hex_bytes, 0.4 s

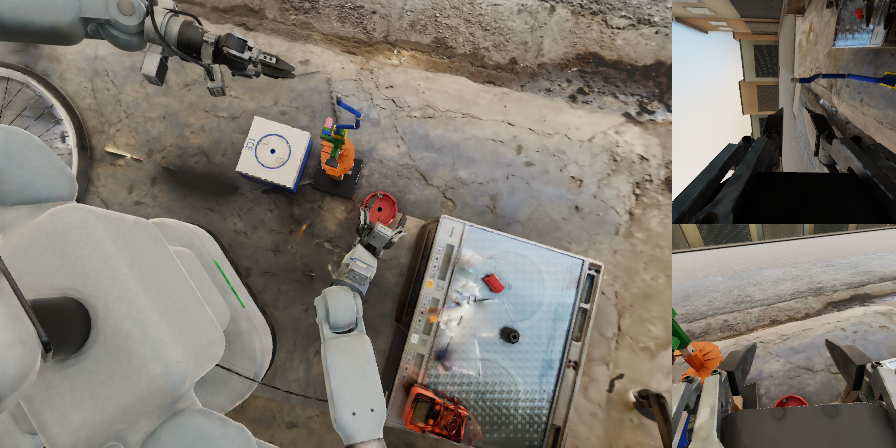R 134 891 148, 45 33 83, 87 3 -49, 76. L -87 632 344, 96 10 -25, -10 99 0, 22. Camera 1253, 0 99 11, 100 0 0

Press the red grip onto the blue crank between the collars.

611CD27BE6A174B8993E5800800800800800800C76
